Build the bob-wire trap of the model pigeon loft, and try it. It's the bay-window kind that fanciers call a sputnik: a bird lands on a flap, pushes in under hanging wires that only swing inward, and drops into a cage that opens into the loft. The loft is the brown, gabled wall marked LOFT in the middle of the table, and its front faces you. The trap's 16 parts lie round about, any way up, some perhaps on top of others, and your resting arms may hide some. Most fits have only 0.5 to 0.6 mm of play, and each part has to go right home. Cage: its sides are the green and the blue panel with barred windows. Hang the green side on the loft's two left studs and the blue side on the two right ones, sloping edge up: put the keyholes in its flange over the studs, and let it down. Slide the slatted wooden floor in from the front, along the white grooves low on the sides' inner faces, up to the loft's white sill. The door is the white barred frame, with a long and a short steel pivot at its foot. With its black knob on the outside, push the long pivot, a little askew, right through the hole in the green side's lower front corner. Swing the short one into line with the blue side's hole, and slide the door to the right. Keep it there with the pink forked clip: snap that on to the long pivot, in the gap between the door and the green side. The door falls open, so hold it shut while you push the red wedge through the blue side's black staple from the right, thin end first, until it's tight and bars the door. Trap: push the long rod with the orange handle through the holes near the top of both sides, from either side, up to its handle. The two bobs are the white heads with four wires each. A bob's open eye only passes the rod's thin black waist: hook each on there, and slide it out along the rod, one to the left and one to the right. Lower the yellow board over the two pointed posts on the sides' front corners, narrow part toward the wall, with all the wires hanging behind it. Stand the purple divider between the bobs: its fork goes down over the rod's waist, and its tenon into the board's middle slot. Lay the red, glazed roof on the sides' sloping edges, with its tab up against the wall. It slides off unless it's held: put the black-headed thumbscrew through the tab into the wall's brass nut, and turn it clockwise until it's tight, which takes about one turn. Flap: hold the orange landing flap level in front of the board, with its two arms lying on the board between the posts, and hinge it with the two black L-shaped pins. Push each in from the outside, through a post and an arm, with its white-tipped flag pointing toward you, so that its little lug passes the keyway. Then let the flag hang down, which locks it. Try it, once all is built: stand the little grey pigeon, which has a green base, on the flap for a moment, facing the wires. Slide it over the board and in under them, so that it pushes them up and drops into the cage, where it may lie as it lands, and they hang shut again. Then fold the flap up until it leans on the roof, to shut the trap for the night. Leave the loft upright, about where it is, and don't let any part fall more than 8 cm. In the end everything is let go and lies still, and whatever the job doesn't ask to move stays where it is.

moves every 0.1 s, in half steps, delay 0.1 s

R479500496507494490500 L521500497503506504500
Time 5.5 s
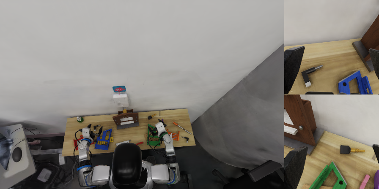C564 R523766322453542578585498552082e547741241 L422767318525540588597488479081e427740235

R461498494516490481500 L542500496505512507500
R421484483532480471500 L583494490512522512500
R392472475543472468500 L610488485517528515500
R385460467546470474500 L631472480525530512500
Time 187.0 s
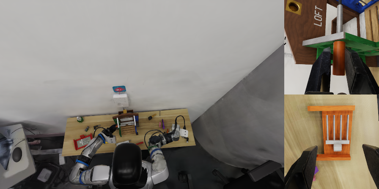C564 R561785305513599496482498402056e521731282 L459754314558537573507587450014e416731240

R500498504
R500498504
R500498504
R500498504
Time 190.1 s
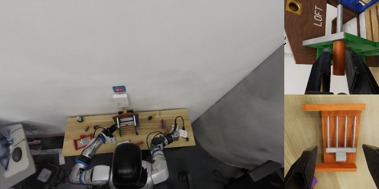C564 R561794306511599497483499402056e525733280 L459754314558537573507587450014e416731240

R506506492
R506502492
R506502492
R506502492
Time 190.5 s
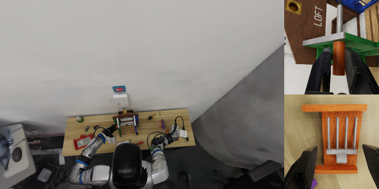C564 R561794306512599496482499402056e525733280 L459754314558537573507587450014e416731240

R504504493
R503502495
R504502497
hold
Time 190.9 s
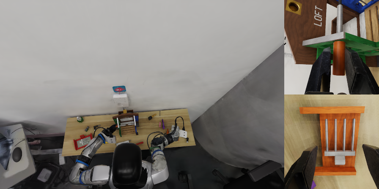C564 R561794305512599496482498402056e525733280 L459754314558537573507587450014e416731240

hold
hold
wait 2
R501500498502500496500
R501500498503502495500
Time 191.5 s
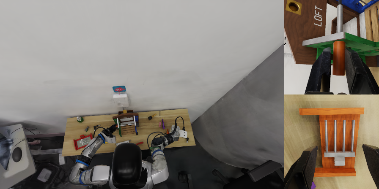C564 R562795305513599496482498402056e525733280 L459754314558537573507587450014e416731240

R503498499503502495500
R502504501
R502512501
R497512501
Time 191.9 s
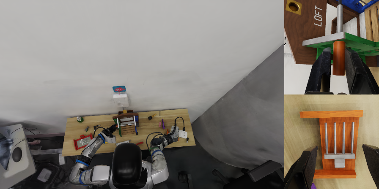C564 R562795305515599497482499402056e525734279 L459754314558537573507587450014e416731240

R502512501
R502514501
R500514500
R497508501
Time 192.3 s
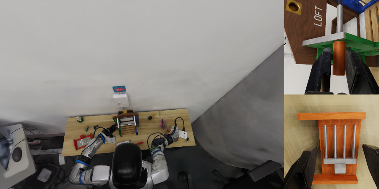C564 R562798305515599497482500402056e526734279 L459754314558537573507587450014e416731240

hold
hold
hold
R500500500500500500460
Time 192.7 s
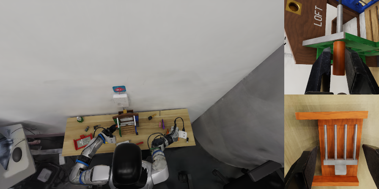C564 R562798305515599497482500402054e526734279 L459754314558537573507587450014e416731240

R500500500500500500460
R500500500500500500460
R500500500500500500460
R500500500500500500460
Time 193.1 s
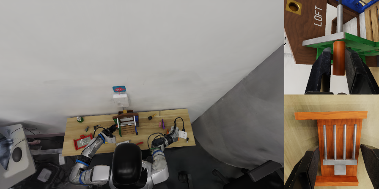C564 R562798305515599497482500402051e526734279 L459754314558537573507587450014e416731240

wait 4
R500498500
hold
R500498500500500500514
R498498499500500500506
hold
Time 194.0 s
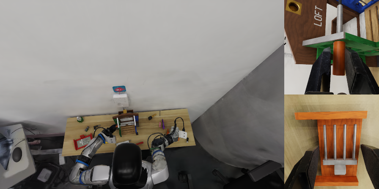C564 R563797305516599497481500402058e526734278 L459754314558537573507587450014e416731240

hold
hold
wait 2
R496484503
R494468504499500502500
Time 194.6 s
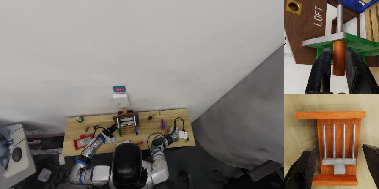C564 R562796305516599497482500402056e525734279 L459754314558537573507587450014e416731240

R495454502498500504500
R494452499
R491456500502500505500
R491458500502500505500
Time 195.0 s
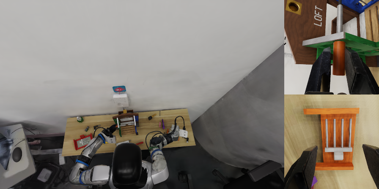C564 R561788305514599496482498402056e523732281 L459754314558537573507587450014e416731240

R497474501
R496488503
R496498503
R500498504
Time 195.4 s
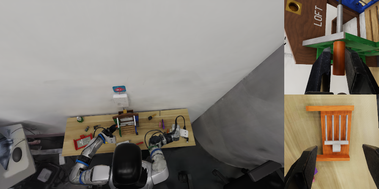C564 R561786305513599495482497402056e522731282 L459754314558537573507587450014e416731240

R499498506
R497498505
R498498504
hold
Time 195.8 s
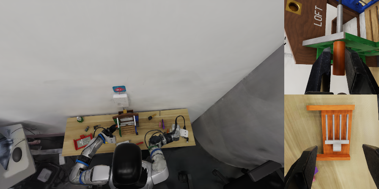C564 R561786305513599496482498402056e522731282 L459754314558537573507587450014e416731240

hold
hold
R500486500499500497500
R498470499500502496500
R496464500501502494500
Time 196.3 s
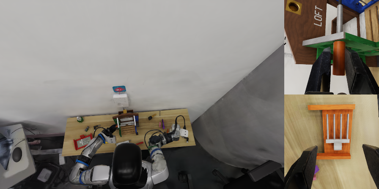C564 R560783306513599496482499402056e521730283 L459754314558537573507587450014e416731240

R494466499
R499480497
R501490498
hold
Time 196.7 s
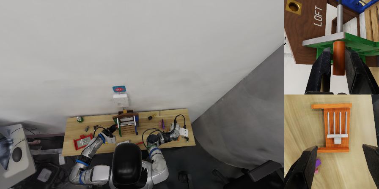C564 R560779305515599496481499402056e518729284 L459754314558537573507587450014e416731240

hold
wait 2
R504522502
R506542501502498501500
R507540499
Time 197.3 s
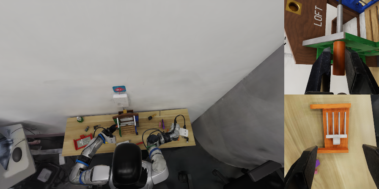C564 R560782305514599496482499402056e519729283 L459754314558537573507587450014e416731240

R509534500
R509532500
R510534498
R508528497500500500500
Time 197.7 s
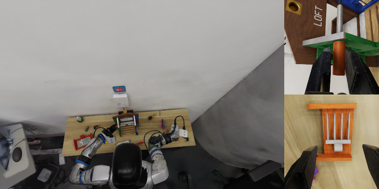C564 R560789306514599498482500402056e522732281 L459754314558537573507587450014e416731240

R509522496
R510520494
R508520493
R508520493
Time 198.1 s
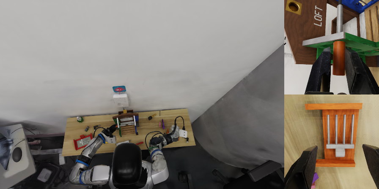C564 R561792306513599499483501402056e523733280 L459754314558537573507587450014e416731240

R508520493
R510514494
R509510491
R509504491
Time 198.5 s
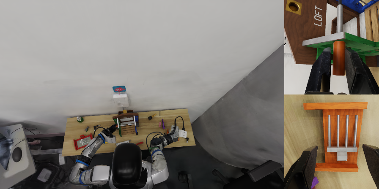C564 R561794306513599499483502402056e524733280 L459754314558537573507587450014e416731240

R507504490
R507502490
R509502491
R506502492
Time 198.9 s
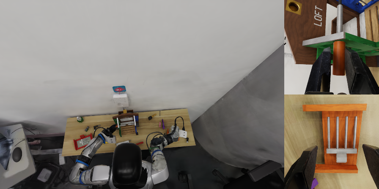C564 R561794306513599499482501402056e524733280 L459754314558537573507587450014e416731240

R504502496
hold
hold
hold
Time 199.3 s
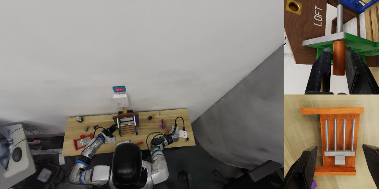C564 R562794305514599498482500402056e525734279 L459754314558537573507587450014e416731240

R503502499
R504504497500502500500
R503510499
R502514501
R500512500
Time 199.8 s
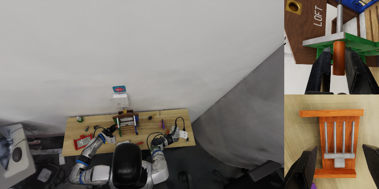C564 R562795305514599498481500402056e525734279 L459754314558537573507587450014e416731240

R500512500
R502514501
R500512500
R500506500
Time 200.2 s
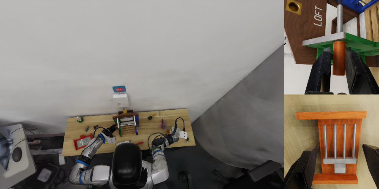C564 R563798305514599498481500402056e526734279 L459754314558537573507587450014e416731240

hold
hold
hold
R500500500500500500460
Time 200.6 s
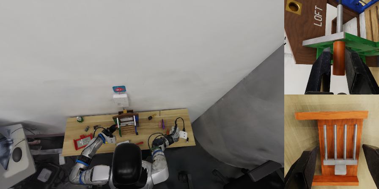C564 R563798305514599498481501402056e527734278 L459754314558537573507587450014e416731240

R500500500500500500460
R500500500500500500460
R500500500500500500460
R500500500500500500460
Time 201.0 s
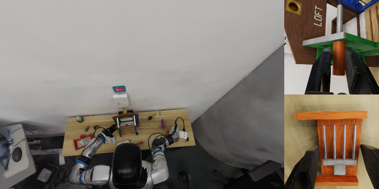C564 R563798305514599498481500402051e527734278 L459754314558537573507587450014e416731240

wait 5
R500498500
R500498500500500500514
R500498500500500500506
hold
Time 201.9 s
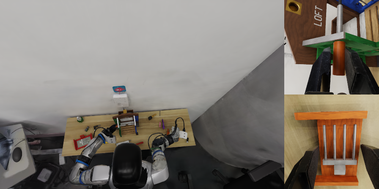C564 R563798305514599498481501402058e527734278 L459754314558537573507587450014e416731240

hold
hold
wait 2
R495484502
R493468501
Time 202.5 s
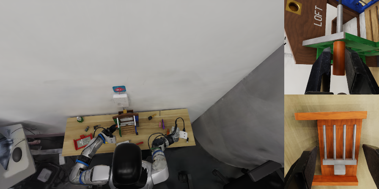C564 R563797305514599498482501402056e526734279 L459754314558537573507587450014e416731240

R493454501
R494450499
R493454501
R495458502
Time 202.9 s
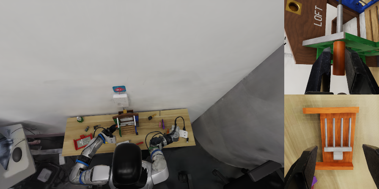C564 R561788305515599497482500402056e522732281 L459754314558537573507587450014e416731240

R496474503
R496488503
R496498503
R497498505
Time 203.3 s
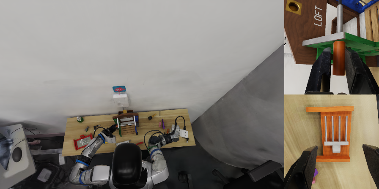C564 R561786304515599497481500402056e521731282 L459754314558537573507587450014e416731240

R497498505
R497498505
R497498505
hold
hold
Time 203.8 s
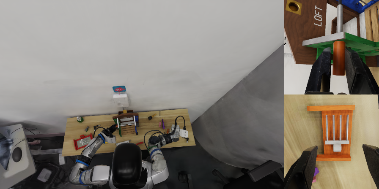C564 R561786305514599498482500402056e522731282 L459754314558537573507587450014e416731240

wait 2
R506496496500500509500
R511494492499502520500
R511486492502500532500
R509478496505498538500
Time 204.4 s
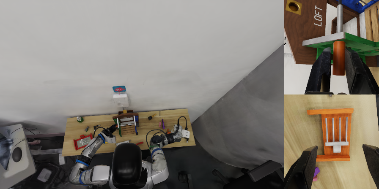C564 R563784304506600498480499402056e526729283 L459754314558537573507587450014e416731240

R509472500508496533500
R503476504509494527500
R495488502505494516500
R496496503503496508500
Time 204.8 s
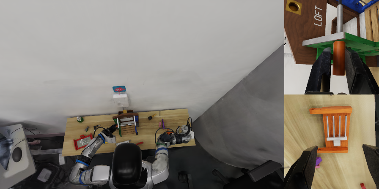C564 R565779304489599502481500402056e535725285 L459754314558537573507587450014e416731240

hold
hold
hold
hold
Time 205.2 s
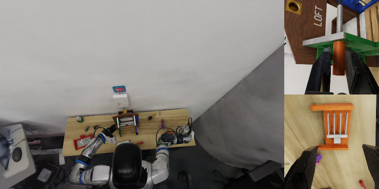C564 R565779305488599502482500402056e536725285 L459754314558537573507587450014e416731240

hold
hold
hold
R498524499
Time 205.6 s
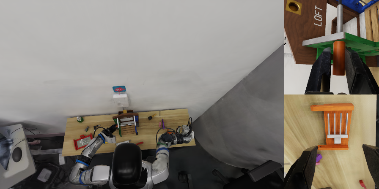C564 R565779305488599503482500402056e536725284 L459754314558537573507587450014e416731240

R496542500
R496538503
R496534504
R495534502497498501500
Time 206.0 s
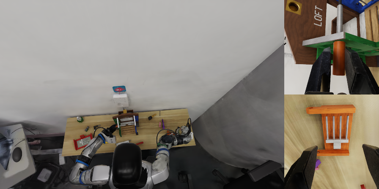C564 R564785305487599503482501402056e537727282 L459754314558537573507587450014e416731240

R497534496
R499528497
R502522496
R500520496
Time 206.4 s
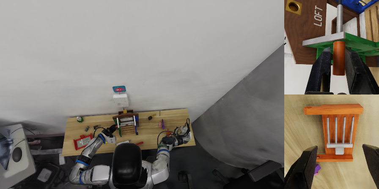C564 R563790306486599503482501402056e539729280 L459754314558537573507587450014e416731240

R500518496
R501520494
R501520494
R503514495
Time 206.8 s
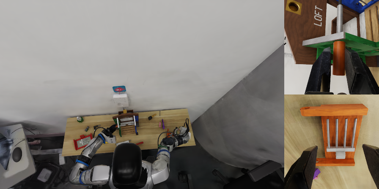C564 R563793306486599503482501402056e539730279 L459754314558537573507587450014e416731240

R503508495
R504504493
R504504491
R504504493
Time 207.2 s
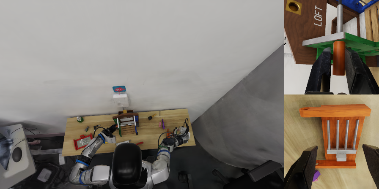C564 R563793306486599503482501402056e540730279 L459754314558537573507587450014e416731240

R504504493
R503502495
R502502496
hold
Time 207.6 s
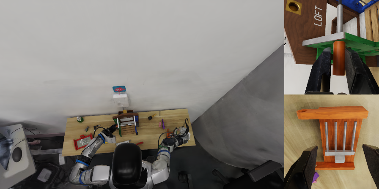C564 R563794305487599502482500402056e540730279 L459754314558537573507587450014e416731240

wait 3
R500500500499500497500
R502500501500500496500
R503500499501502494500
R499502502
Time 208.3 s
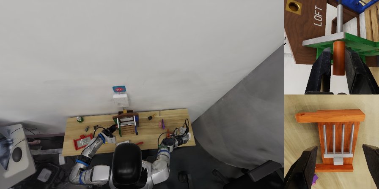C564 R564794304489599502481499402056e539730279 L459754314558537573507587450014e416731240

R498506504
R497510505
R499510502
R500512500
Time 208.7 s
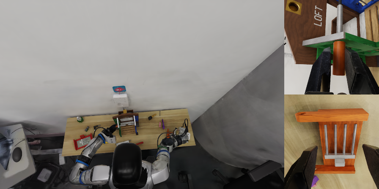C564 R563796305490599502481500402056e539731278 L459754314558537573507587450014e416731240

R498514499
R498514499
R500510500
R499504502
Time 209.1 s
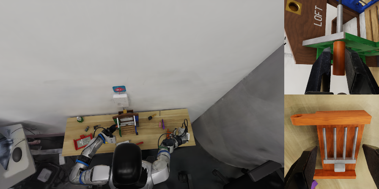C564 R563798305490599502481500402056e540731278 L459754314558537573507587450014e416731240

hold
hold
hold
R498500499501500498460
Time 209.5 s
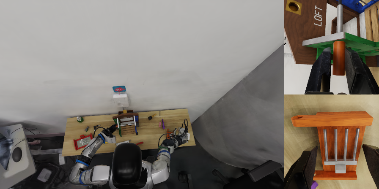C564 R563798305490599502481500402056e540731278 L459754314558537573507587450014e416731240

R498500499501500498460
R498502499500500500460
R498502499499500502460
R500502500500500500460
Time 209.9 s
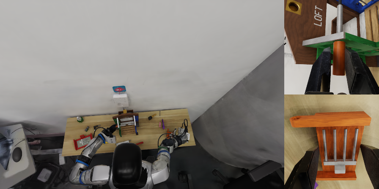C564 R563798305491600502481501402051e540731278 L459754314558537573507587450014e416731240

R498500499
hold
hold
hold
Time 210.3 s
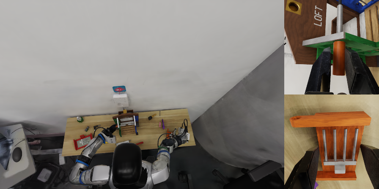C564 R563798305491600503481501402051e539731278 L459754314558537573507587450014e416731240

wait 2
R500498500
R500498500499500502514
R500498500500500500506
hold
